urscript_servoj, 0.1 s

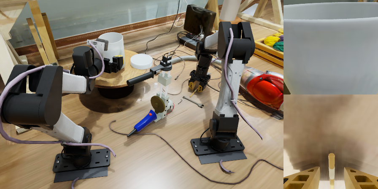R joints -9 117 80 -62 -5 37, 333 -295 13, -14 12 -98, -72 -70 2, 27. L joints -11 69 27 39 20 0, 361 138 230, 86 -50 -5, -50 -86 1, 92. Camera -339 86 615, 74 -10 -67, -13 -99 0
servoj([-0.1507, 2.0362, 1.3888, -1.0763, -0.0888, 0.6440]) # right
rq_move(182) # right
servoj([-0.1845, 1.2015, 0.4665, 0.6814, 0.3490, 0.0013]) # left
rq_move(5) # left

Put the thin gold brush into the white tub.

servoj([-0.1514, 2.0441, 1.3786, -1.0590, -0.0890, 0.6418]) # right
rq_move(184) # right
rq_move(32) # left
